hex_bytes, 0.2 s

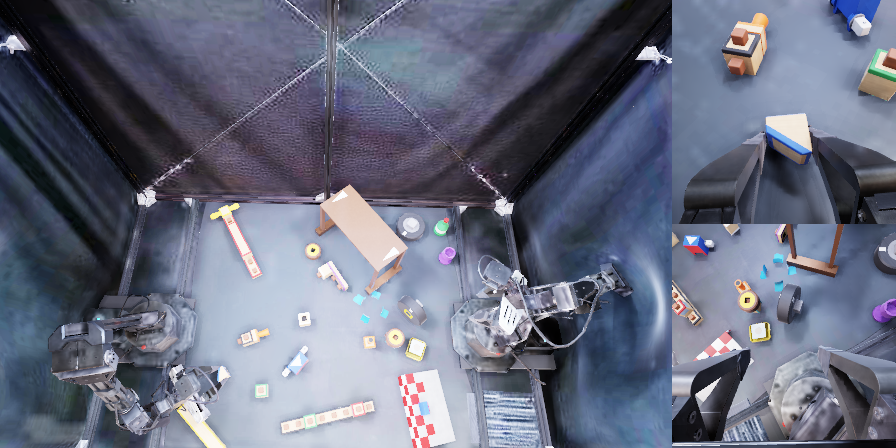R 373 991 248, -52 85 12, 49 17 85, 61. L -273 1221 111, 68 51 53, 61 0 -79, 31. Camera 1245, 3 91 42, 100 -3 0

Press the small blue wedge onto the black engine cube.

8008008008008008000008AE7F07B784E7EA814B56
